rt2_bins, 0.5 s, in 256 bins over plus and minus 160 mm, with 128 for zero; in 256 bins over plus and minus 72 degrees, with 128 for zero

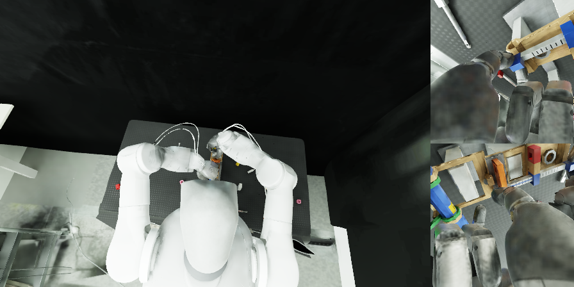R 504 10 143, -22 -8 -97, -82 -52 23, 19, tips -41 -83 194, -37 -107 193, -21 -77 97, -3 -80 91, 17 -87 79. L 357 21 115, -2 1 -100, 10 -99 -2, 7, tips -39 93 188, -39 106 190, -20 80 100, 0 82 92, 19 85 84. Camera 52 -12 1242, 43 2 -90, 10 -99 2

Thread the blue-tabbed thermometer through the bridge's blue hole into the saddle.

0 128 128 128 128 128 128 201 128 128 128 128 128 128 128 128 128 128 128 128 128 128 128 132 128 128 128 128 128 255 128 128 128 128 128 128 128 128 128 128 128 128 128 128 128
